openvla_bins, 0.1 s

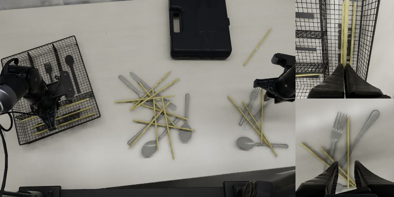R 384 -2 821, -3 38 93, 98 21 -5, 25. L -280 35 792, -1 35 93, 36 87 -33, 3. Camera 849, 2 -37 -93

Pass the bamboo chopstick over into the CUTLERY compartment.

128 128 128 128 128 128 67 128 128 128 128 128 128 0
